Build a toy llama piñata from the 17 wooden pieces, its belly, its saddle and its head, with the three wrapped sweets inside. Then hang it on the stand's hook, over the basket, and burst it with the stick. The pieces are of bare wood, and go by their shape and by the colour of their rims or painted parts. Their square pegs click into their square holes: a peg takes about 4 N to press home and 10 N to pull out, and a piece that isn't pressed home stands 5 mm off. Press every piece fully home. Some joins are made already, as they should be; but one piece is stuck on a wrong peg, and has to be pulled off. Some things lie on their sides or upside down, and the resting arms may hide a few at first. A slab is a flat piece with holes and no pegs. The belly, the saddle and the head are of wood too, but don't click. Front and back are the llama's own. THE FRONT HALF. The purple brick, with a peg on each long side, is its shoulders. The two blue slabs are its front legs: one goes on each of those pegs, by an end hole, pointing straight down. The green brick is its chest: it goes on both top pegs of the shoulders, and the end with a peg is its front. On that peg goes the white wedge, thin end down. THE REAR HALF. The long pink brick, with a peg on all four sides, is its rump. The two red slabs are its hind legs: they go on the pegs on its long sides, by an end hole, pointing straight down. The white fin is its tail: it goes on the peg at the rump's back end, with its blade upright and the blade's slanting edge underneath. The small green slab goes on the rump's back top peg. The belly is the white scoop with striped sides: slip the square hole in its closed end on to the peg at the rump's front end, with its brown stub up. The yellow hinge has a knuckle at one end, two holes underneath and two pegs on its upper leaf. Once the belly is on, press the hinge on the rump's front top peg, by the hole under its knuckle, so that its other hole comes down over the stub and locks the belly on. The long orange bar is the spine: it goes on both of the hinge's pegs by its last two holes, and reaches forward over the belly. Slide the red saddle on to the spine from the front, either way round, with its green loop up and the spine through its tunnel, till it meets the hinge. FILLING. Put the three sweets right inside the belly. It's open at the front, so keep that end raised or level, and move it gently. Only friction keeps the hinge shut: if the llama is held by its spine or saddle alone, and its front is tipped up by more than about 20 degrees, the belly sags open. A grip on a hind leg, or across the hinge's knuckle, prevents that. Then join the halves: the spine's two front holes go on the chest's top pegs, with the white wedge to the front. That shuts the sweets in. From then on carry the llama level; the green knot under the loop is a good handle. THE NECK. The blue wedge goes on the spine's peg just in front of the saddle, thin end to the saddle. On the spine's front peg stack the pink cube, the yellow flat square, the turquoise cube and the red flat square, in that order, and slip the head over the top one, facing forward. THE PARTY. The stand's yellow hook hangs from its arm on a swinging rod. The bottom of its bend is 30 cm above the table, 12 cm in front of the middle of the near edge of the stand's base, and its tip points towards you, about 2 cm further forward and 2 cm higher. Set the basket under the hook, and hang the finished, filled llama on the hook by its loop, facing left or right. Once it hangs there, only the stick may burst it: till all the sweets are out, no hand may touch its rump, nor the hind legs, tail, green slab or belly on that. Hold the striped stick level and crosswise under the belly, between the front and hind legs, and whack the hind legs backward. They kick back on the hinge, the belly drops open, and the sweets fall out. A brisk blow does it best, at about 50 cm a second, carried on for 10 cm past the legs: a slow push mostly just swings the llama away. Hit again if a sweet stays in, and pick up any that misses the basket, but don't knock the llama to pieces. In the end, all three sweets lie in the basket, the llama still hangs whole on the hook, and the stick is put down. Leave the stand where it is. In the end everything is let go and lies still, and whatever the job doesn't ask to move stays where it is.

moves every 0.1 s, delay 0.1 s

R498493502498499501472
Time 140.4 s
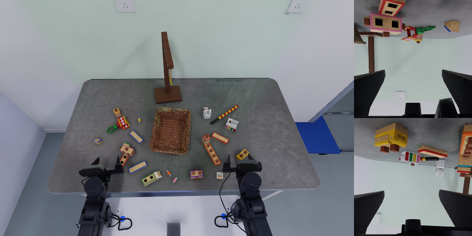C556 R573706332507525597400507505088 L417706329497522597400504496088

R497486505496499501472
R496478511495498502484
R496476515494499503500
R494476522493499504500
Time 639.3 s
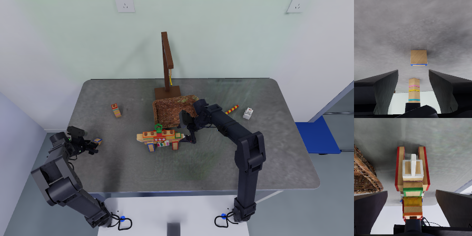C556 R502706360431571491506494400077 L387723357526574562407501537045

L493498504505498499500
L493499504504498499500
L494497504504499499500
L496495504504500499500
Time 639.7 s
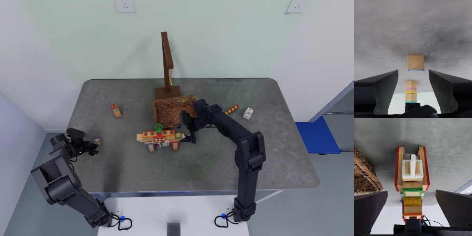C556 R502706360431571491506494400077 L385725357524573564406501534045

L497493504504500499500
L498492504504500499500
L498492504504500499500
L497492504504501499500
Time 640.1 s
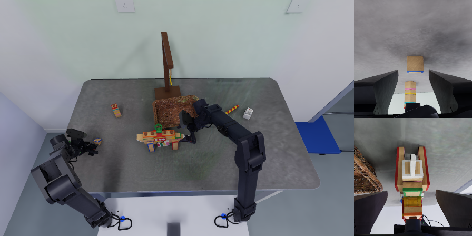C556 R502706360431571491506494400077 L385725357524573564406501534045

L497492504504501499500
L498492504504501500500
L498492504504501500500
L498492504504501500500
L498492504504501500500
L498492504504501500500
L498492504504501500500
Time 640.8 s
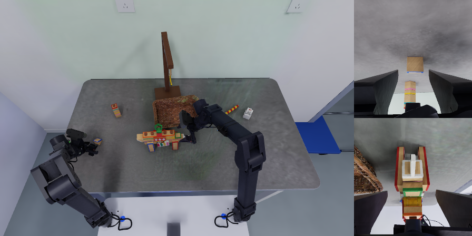C556 R502706360431571491506494400077 L385725357524573564406502534045

L498493503503500500500
L498494503
L499496502
L499497501
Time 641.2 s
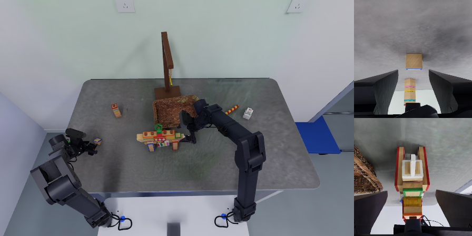C556 R502706360431571491506494400077 L384724358524572566406501534045

L499498501
L500498501
L499498501
L499498501
L500498501
L500498501
L499498501
L499498501
L500498501
L501504506
L503509511
L504512512
L502511511
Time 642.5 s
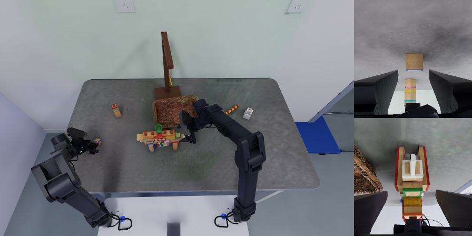C556 R502706360431571491506494400077 L386726360525571566406501535045

L500508508
L500507506
L500506506
L500506506
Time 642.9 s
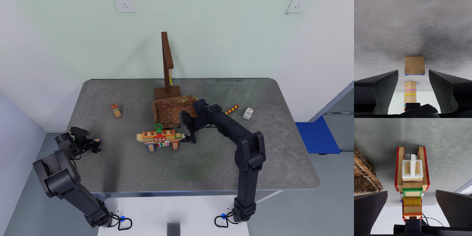C556 R502706360431571491506494400077 L387729363525571566406501535045

L499506506
L499504505500498500500
L499504505
L499504504
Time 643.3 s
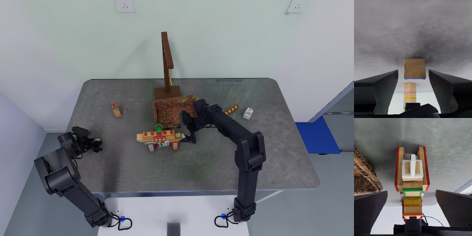C556 R502706360431571491506494400077 L387731365525571566406501534046

L499504502500499500460
L498502501500499500460
L498502500500499500469
L498502500499499500470
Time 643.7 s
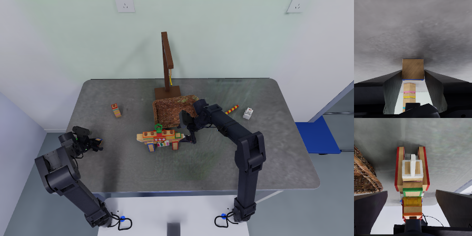C556 R502706360431571491506494400077 L387731365524570567406500534031

L499502500499499500470
L499502500
L499502500
L499502500
L499502500
L499502500
L499502499
L499502499
L499502499
L499502499
L499501499
hold
L499502499
L499502499
L499501499
R509494507500503500500 L499488499
R519488514500506500500 L499475499
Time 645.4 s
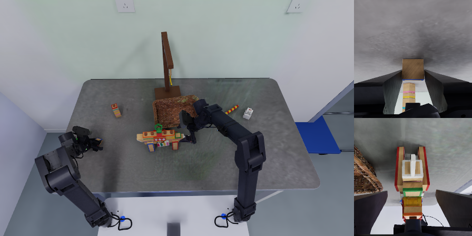C556 R502706360431571491506493400077 L387731365524571567406501533031

R527483518500508500500 L511470504500505500490
R528481517500508500500 L523473509501510500490
R524484513499507499500 L527481508500512500490
R525484512499507499500 L531482508500514499490
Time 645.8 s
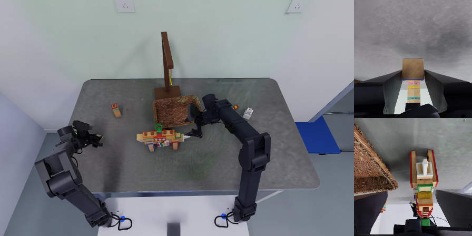C556 R511700367430571499496494400077 L391722368527572564408500539031

R528484512499508499500 L534482509501515499490
R529484512499508499500 L536483508501515499490
R518491506499505499500 L536483505501515499490
R506498500 L536482504500515499490
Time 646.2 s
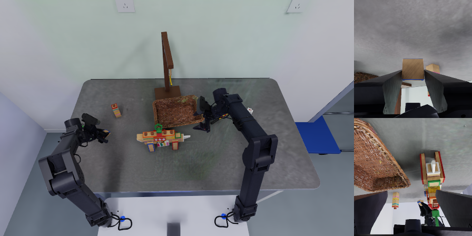C556 R521694373430571505487494401077 L403717372538572558416500554031

L536482503501515499490
L536482501501515499490
L537483499500516498490
L537482499500515498490
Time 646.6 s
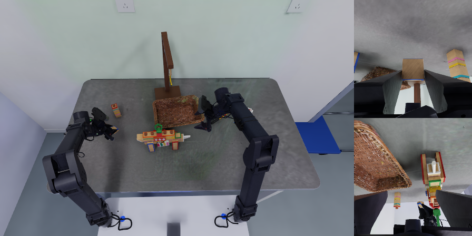C556 R522694373430571506486494401077 L416711374547573550427500568031

L538482496500515498490
L538481494501515498490
L537481493501515498490
L536480491501515498490
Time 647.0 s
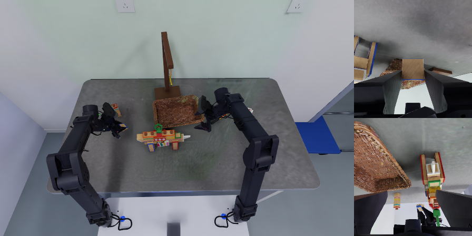C556 R522694373431572505486494401077 L429705374555573541441500580031

L537479490501515498490
L537480488500515497490
L524487491500510497490
L522487489500510497490
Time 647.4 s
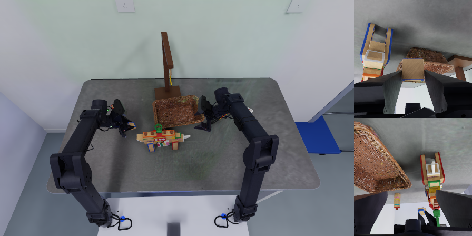C556 R522694373431572505486494401077 L442699372562572531455500589031

L527483487500512498490
L535479485501515497490
L524485488500510497490
L520487487500510497490
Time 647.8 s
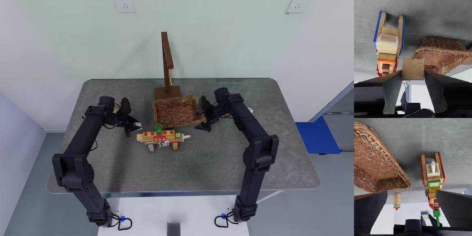C556 R522694373431572505486494401077 L452694368566572522468500595031

L522485485500511498490
L525483484500511497490
L522485486500509497490
L514489490500507497490
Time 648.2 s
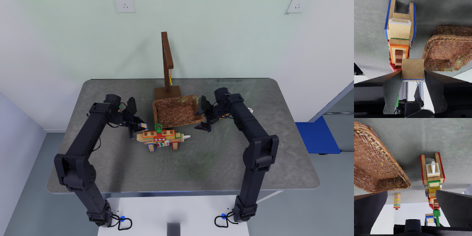C556 R522694373431572505486494401078 L459689364568572515479500598031

L512495491500506497490
L510500492500505497490
L510502492500505497490
L509501494500504497490
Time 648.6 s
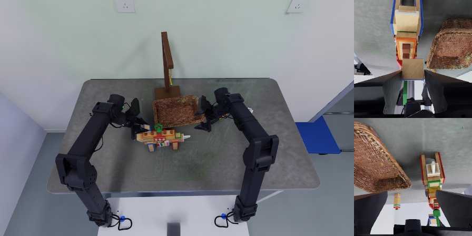C556 R522694373431572505486494401078 L463689362569571510485500599031

L509499494500504497490
L509500494500504497490
L509500494500504497490
L507500495501503497490
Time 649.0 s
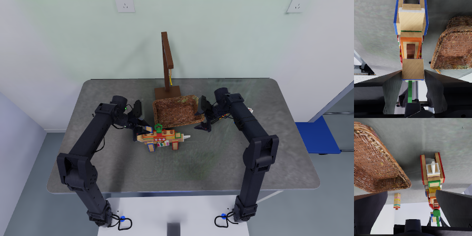C556 R522694373431572505486494401078 L465691360570571507489501599031

L505498497501502497490
L503496498501502498490
L503494499501502498490
L503494498
